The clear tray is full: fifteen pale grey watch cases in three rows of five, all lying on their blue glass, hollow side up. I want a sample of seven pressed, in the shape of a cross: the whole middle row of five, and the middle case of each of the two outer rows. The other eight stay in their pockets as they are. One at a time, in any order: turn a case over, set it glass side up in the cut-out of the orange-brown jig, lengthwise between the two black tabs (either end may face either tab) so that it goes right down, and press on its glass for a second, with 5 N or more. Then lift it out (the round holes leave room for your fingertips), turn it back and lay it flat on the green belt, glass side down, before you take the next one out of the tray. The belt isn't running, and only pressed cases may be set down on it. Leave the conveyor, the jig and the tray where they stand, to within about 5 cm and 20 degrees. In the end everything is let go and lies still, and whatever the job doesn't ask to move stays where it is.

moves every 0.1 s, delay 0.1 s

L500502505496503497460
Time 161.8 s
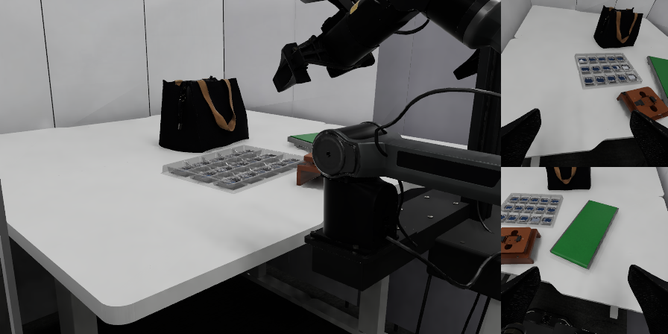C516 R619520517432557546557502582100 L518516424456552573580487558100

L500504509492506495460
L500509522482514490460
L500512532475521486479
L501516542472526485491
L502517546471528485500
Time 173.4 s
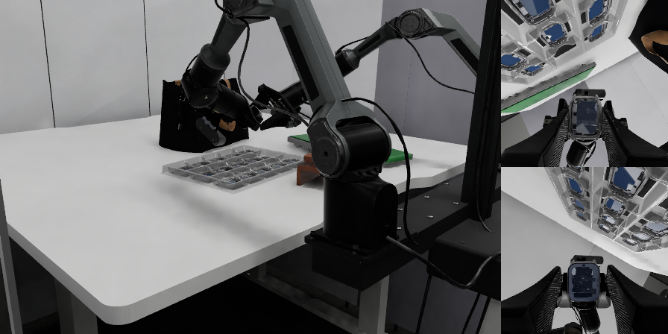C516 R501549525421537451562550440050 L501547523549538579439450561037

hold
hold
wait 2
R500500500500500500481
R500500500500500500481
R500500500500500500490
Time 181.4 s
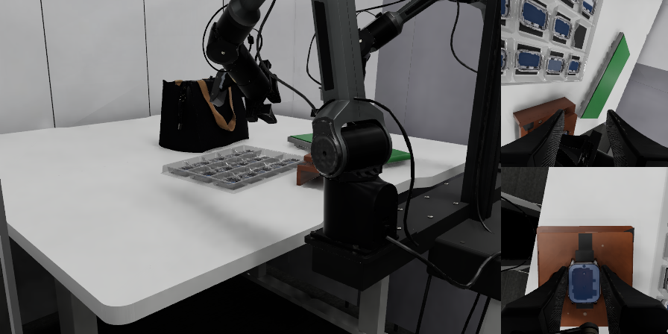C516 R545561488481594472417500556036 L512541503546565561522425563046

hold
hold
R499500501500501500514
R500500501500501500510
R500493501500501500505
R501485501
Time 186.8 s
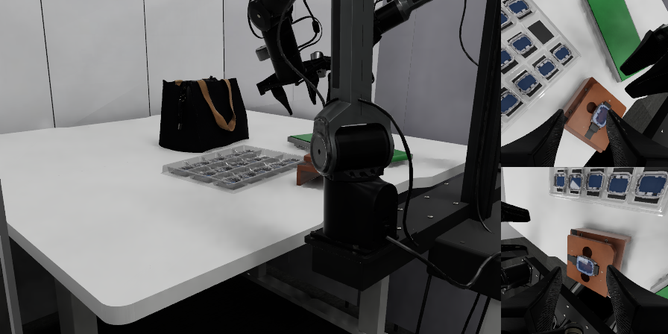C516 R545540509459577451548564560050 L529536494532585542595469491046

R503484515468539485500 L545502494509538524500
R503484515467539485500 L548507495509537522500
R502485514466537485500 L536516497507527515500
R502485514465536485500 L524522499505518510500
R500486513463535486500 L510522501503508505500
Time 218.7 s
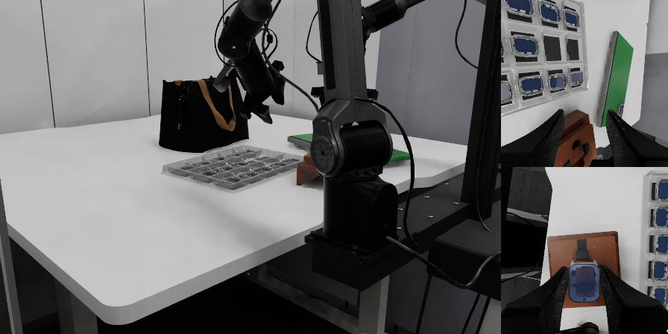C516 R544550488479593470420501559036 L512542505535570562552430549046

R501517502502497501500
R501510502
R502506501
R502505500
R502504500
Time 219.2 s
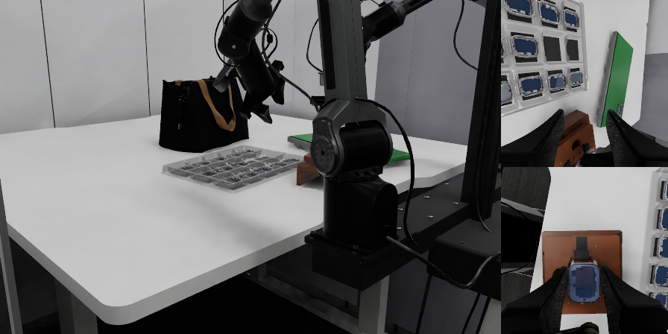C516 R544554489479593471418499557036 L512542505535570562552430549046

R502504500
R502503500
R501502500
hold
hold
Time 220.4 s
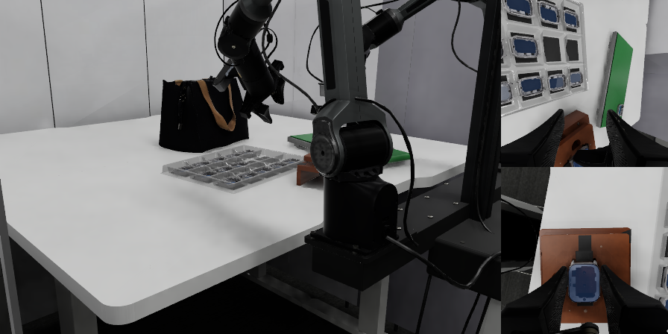C516 R545560488481594472418500557036 L512541505535570562552430549046

R500504500
hold
hold
hold
R500501500501499500514
R500501500501499500510
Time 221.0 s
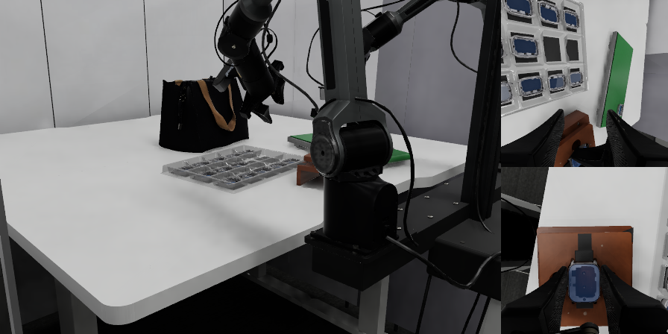C516 R545560488481594472418500557040 L512542505535570562552430549046

R500494501500500500506
R501487502
R502484503
R501482504
R500485503
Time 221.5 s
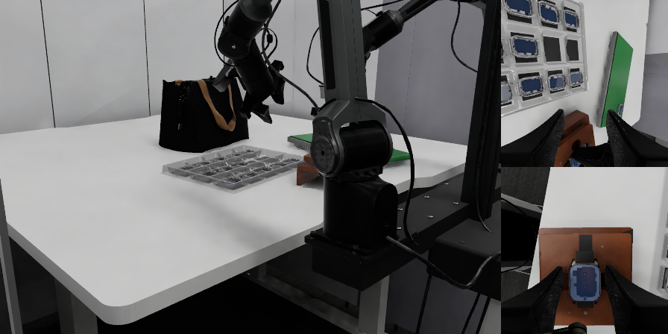C516 R545559488481594472417500556047 L512542505535570562552430549046

R499489503
R499496503500501501461
R499501503500501501461
R499507503500500501475
R500513502500501500495
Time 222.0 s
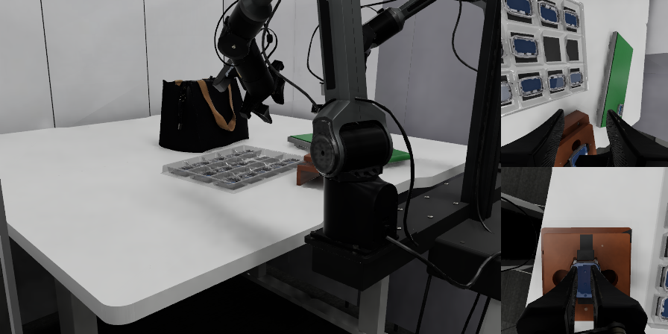C516 R545559488481594472417499556006 L512542505535570562552430549046

R499514502
R499514502
R499514502
R499513502
R499513503
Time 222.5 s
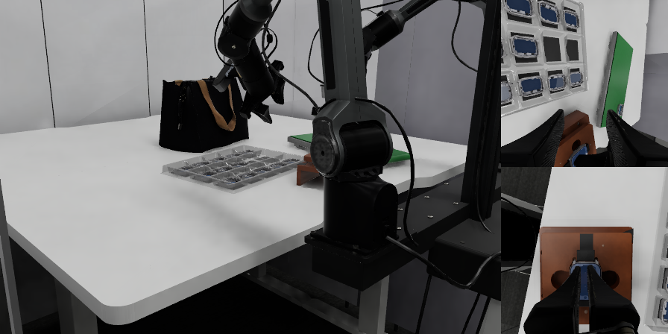C516 R545559488480594471417499556006 L512542505535570562552430549046

R499513503
R499513503
R499513503
R499513503
R499513503
R499513503
R499513503
R499513503
R499513503
R499513503
R499513503
R499513503
R499513503
R499513503
R499513503
R499513503
R499513503
R499508503
R499504503
R499494503
R499483503
R498474511498509498500
R498465518495516497500
R497467528488530494540
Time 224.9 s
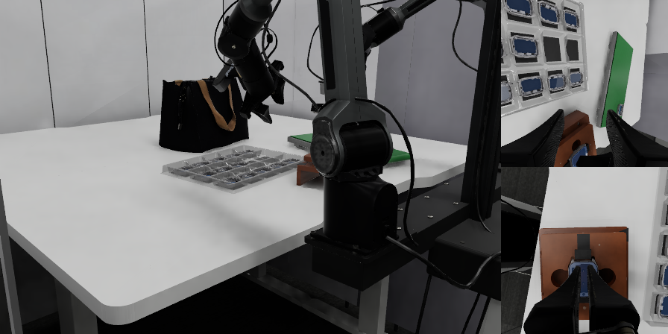C516 R545555490479594471421501561006 L512542505535570562552430549046

R495473537483540492540
R494481536479546490530 L505502498501504504500
R493484533477548490511 L509503496501508508500
R492486527475547490500 L514505491502517519500
R492488524474547490500 L518506486502525528500
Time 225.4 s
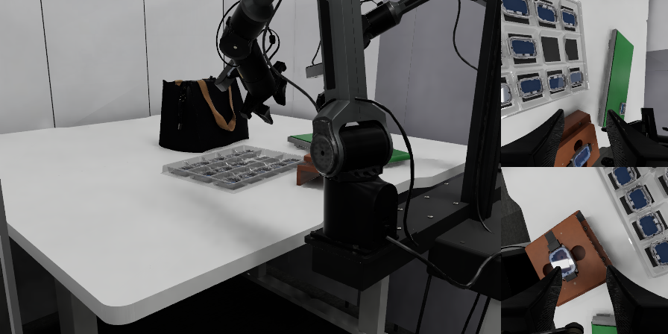C516 R542549504470589464471527592050 L514543504535572561560433544046

R492491520472546488500 L521503483503532533500
R493494517470545487500 L522501483503535535500
R494497513469544486500 L528500483504537533500
R495497509468543485500 L533500484505538532500
R494496506466541485500 L542502485505539529500
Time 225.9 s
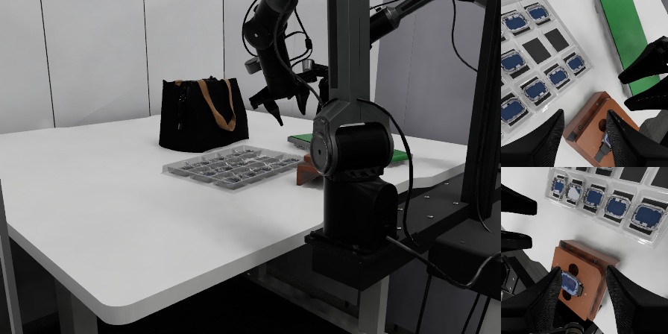C516 R539548511458579455533559573050 L524544498528582550594467502046

R493496505466541485500 L549504487506540527500
R493495504464539484500 L553509489506539523500
R492494502464539484500 L554513490507537520500
R492492503463537484500 L540520493505527513500
R492490503462536484500 L526525495504517508500
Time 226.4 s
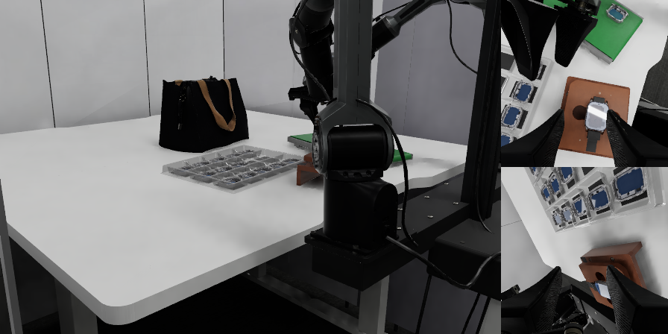C516 R536547513446567449573568511050 L545548494528586543587497450046

R493490506467530486500 L511525498502508504500
R495490506472524489500 L505522499501503501500
R498492503482514494500 L502513499
R501494500489506497500 L501507499
R502495499494501499500 L500504498
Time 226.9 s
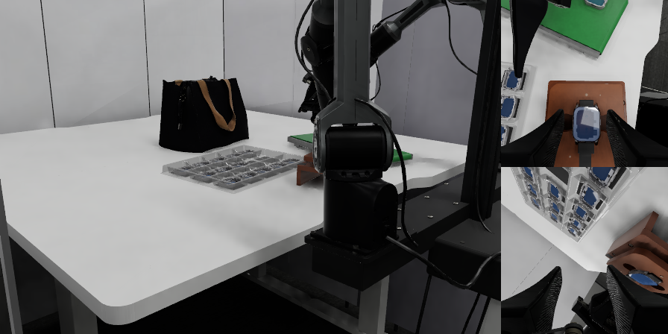C516 R533546516437559449577555468050 L548554493528586543582501443046

R502495498496500500500 L500503498
R501495498497500500500 L500503497
R501495498 L500503497
R501496499 L500502498
R501496499
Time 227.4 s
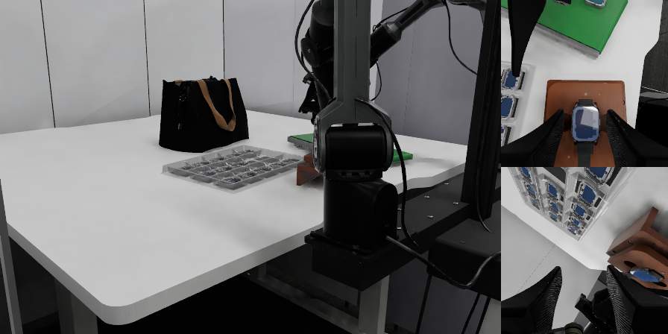C516 R534545515437558447578553466050 L548555493528586542583501444046

R500497500
R500498500
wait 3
L500505501
L500511501
L500515501
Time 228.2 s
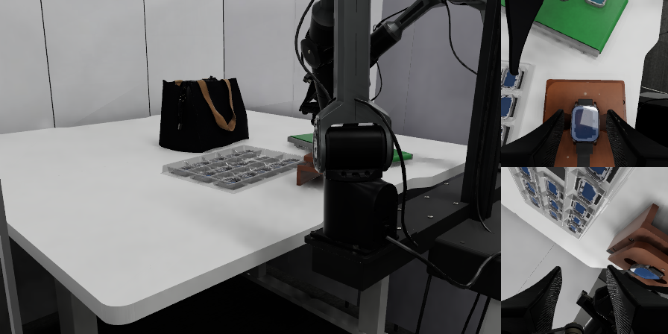C516 R534545515437557447577553466050 L548556493528586542583501444046

L500516501
L500512501
L499508501
L499504500
L499502500
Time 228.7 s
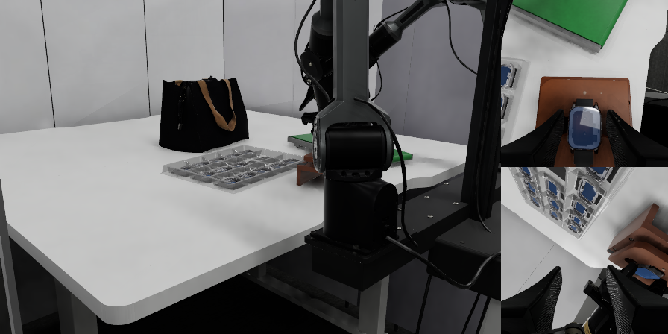C516 R534545515437557447577553466050 L548561493528586542583500444046

hold
hold
hold
R500498501496503499500 L499501500500500500485
R500496502493506497500 L499500500500500500485
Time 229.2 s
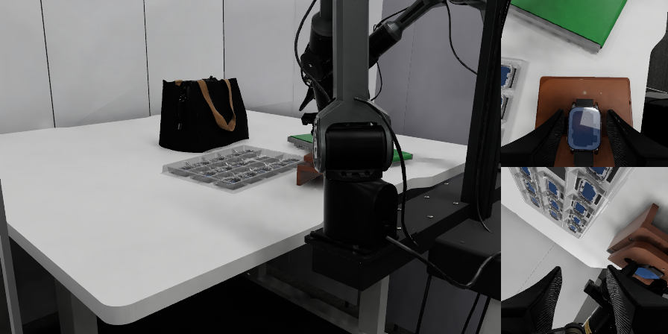C516 R534545515437557447577553465050 L548561493528586542583501444039

R503490505485513494500 L500496500500500500492
R505485507478519491500 L500491500500499500495
R503485506473522490500 L499480500499497498495
R500486504472522490500 L498469501498494496495
R496493499480515494500 L493466504494482487505
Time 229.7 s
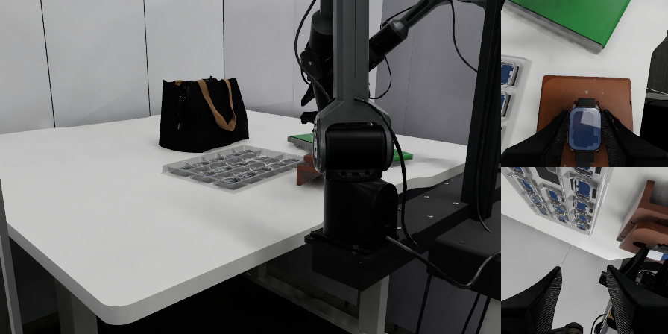C516 R535540518430550450569532435050 L548558493528586542584499446036

R493499496489508497500 L488469506490470479500
R494501496496502499500 L484476507486462473500
R496502497 L483480508485460470500
R497503497 L485483509485460468500
R498504498 L486486509485460467500
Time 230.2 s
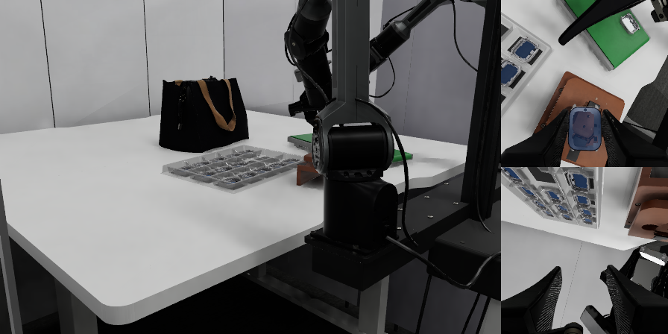C516 R534539518427546450565525428050 L542549496535584542593464494036

R498503499 L486489509484461466500
R498503499 L486490509484461465500
R498503499 L487491510484462464500
R498502499 L488491511484463463500
L488491512484464462500
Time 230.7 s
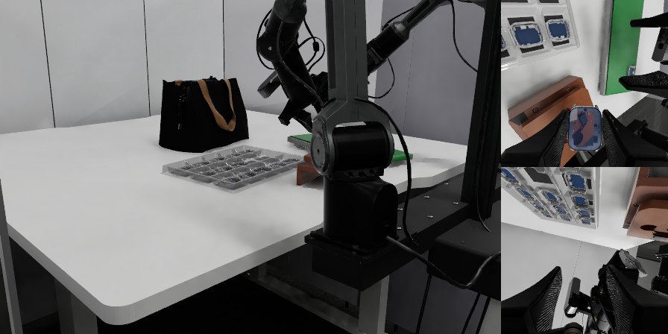C516 R534540517427547450565524428050 L535547500546575547555434551036

L487491512484465461500
L488491512484467461500
L488491513484468460500
L489492514485469459500
L489493515485469458500
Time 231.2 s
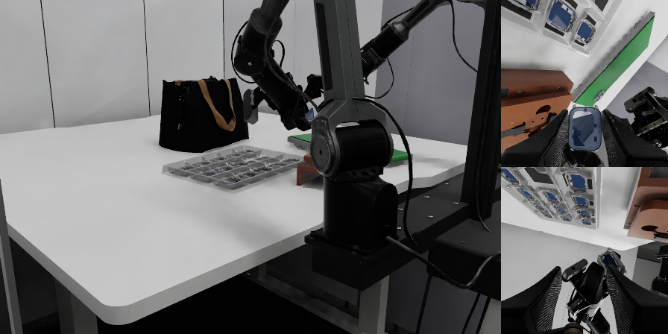C516 R533540517427547450565524428050 L529546505556561556487440579036

L492495519485470457500
L494497521485472457500
L501499520490481468500
L506499518495489480500
L507496512499496491500
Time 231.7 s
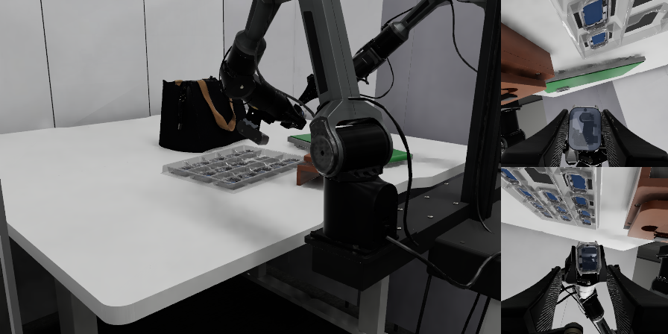C516 R533540517427547450565524428050 L525548512558547567436475573036

L507494507501500496500
L506493504
L504494503
L504494502
L505494502
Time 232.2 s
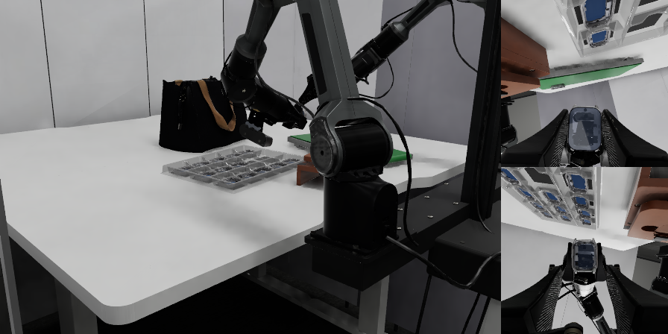C516 R533540517427547450565524428050 L526548513558545567435476572036

L505495502
L504496501
L502497500
hold
hold
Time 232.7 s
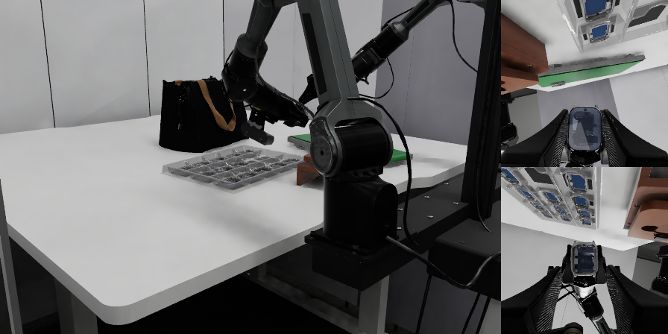C516 R533540517427547450565524428050 L527547514560544567436476573036

hold
hold
R495501497
R490503493499501501500
R487505491
R486506491
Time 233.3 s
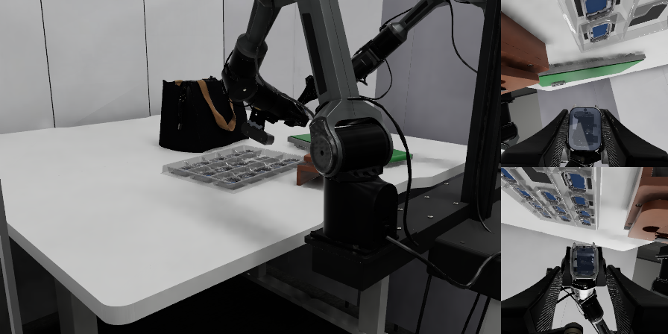C516 R531541516427547450565523428050 L527547514560544567436476573036

R489505493
R492504495
R495502498
R497500500
R498498500
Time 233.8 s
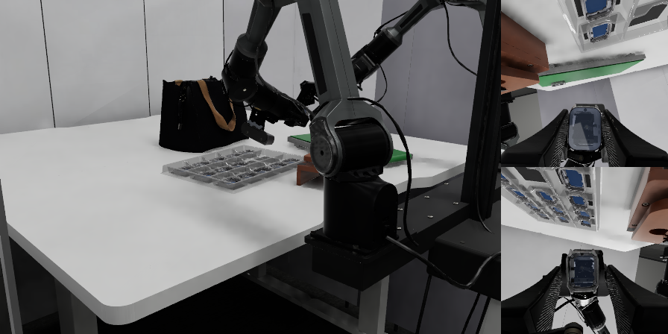C516 R529543514427547450565523427050 L527547514560544567436476573036

R499498500
R499498500
R499498500
R499499500500500501481
R500499500500500500481
R500499500500500500490
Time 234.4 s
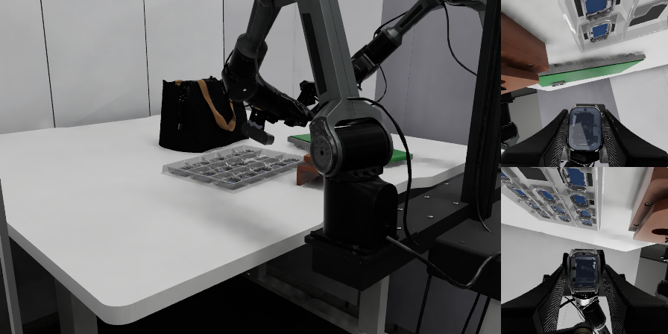C516 R528543514426546450564524427037 L527547514560544567436476573036

R500500500500500500495
R500500500500500500495
R500500500500500500495
R500500500500500500505
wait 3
L500500500500500500514
L501500500500500500509
hold
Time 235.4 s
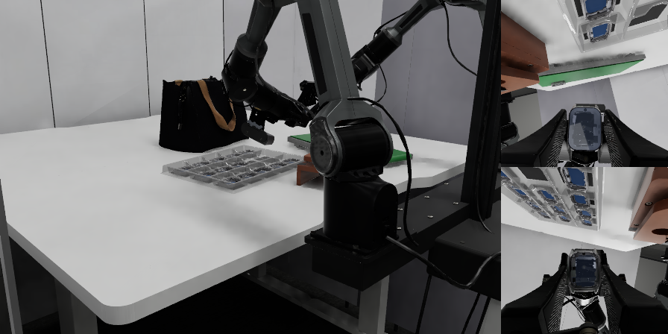C516 R528543514426546450564524427037 L527547514560544567436476573047

hold
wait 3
R503498502 L498498497
R506496504 L495496494
R518494511505497497500 L490492488503504505500
R529493515511493495500 L486489482505508510500
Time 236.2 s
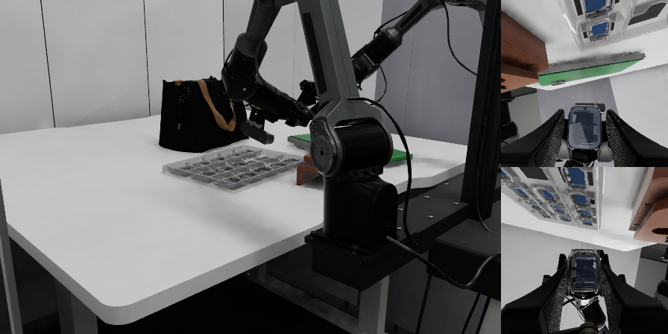C516 R529542514426546451564525428037 L526546513560543567436475573045

R539500518521488490500 L488493484512518521500
R543505517529483486500 L492497491517526530500
R542510516535481484500 L494501498522531536500
R541512517538482483500 L495505501523532537500
R538515517539482484500 L493510503523532537500
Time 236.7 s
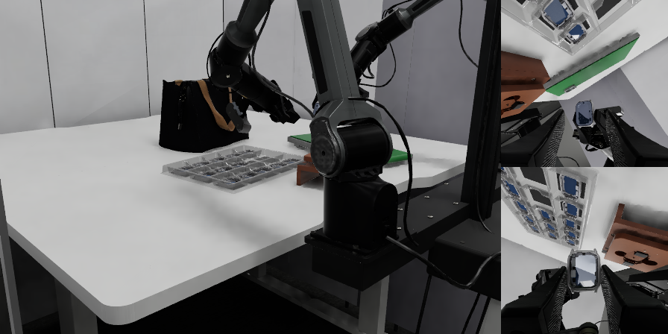C516 R544543521447575460583535456037 L522543510563550560475440576045

R535516517540482484500 L492512504522533537500
R533516518541481486500 L491512505522534537500
R532517519542481486500 L491512505522534537500
R533519519541480487500 L489513505522535537500
R532520518540479488500 L487514506522535536500
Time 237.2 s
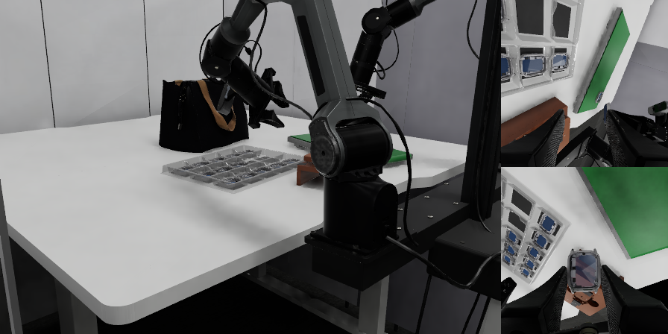C516 R558549525473596495596527500037 L517546513560562551539422549045

R530521518538476490500 L484515506521536536500
R528521517537474491500 L482516506520536536500
R524525516532475492500 L479517506520536536500
R520529514528476494500 L476518506519537536500
R512530509517484497500 L473519507518537536500
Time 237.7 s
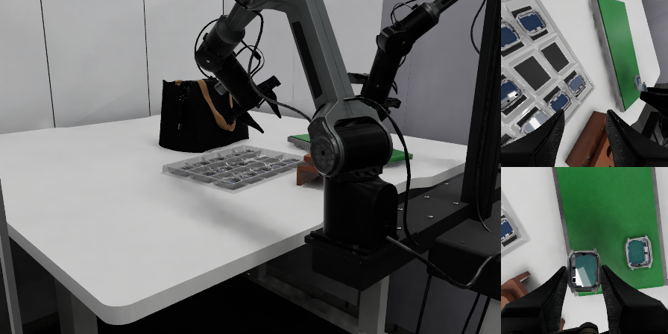C516 R569559530482593533591504540037 L509551516552574544583444497045

R505532505509491499500 L469521507517537537500
R501528502503496500500 L465524507516537536500
R501523500 L460527507515537536500
R502515500 L464533506512529529500
R503509500 L470536504508521523500
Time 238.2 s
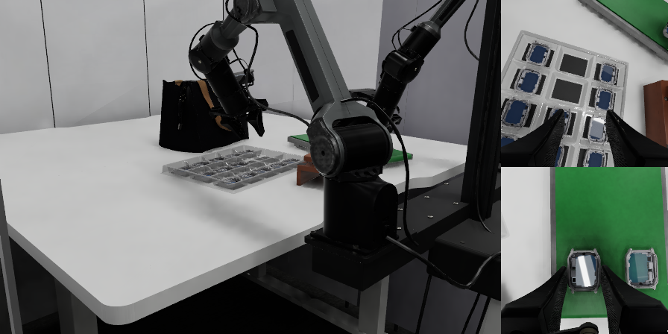C516 R570568531479590538588501547037 L498560518539584538581488443045

R504505501 L480532502505511514500
R504504501 L487526502502505508500
R504504501 L493517501501502504500
R504504500 L495510500
R504503500 L495506500
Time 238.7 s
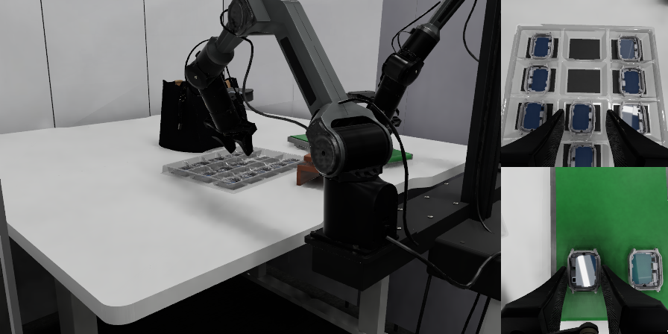C516 R570569531479590538588501548037 L494568519534586538576499435045

R503502501 L496505500
L496505500
L496505500
L497504499
L498503499
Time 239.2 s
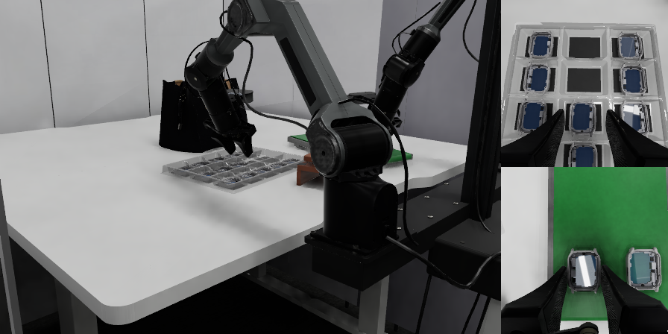C516 R571569531479590538587500548037 L493569519534586538576499435045

L499502499
hold
hold
hold
R500500500500501500514 L499505499
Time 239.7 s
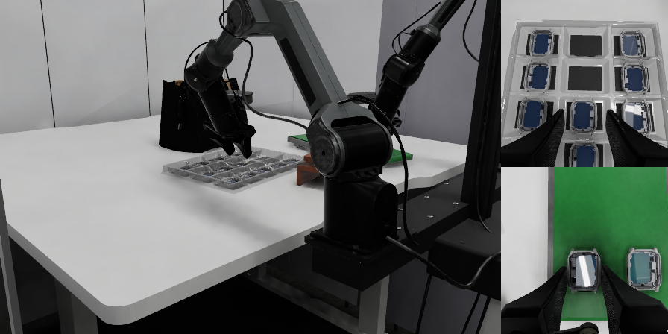C516 R571569531479590538587500548037 L493569519533586538576500435045

R500499500500500500508 L497510498
R500492500 L496515498
R500484500 L497516499
R499477500 L499514500
R499472501 L501511501
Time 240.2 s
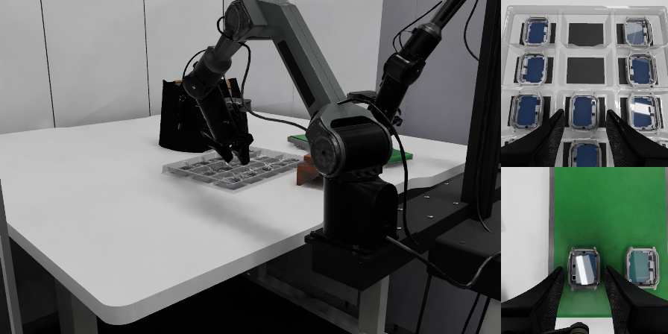C516 R571567530479590537587500549045 L492575517533587537576500435045

R498474502 L501506502
R498478502 L500503503
R498485501 L500501503
R498489501 L500499503
R498492501 L500499503
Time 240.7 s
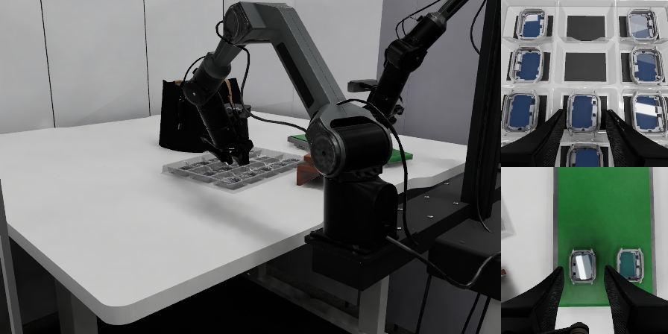C516 R571562531480590538587499549045 L492577517533587538576500435045

R497493501 L500499503
R497493501 L500499503
R497493501 L500498503
R497494500 L499498502
R498497500 L499499502
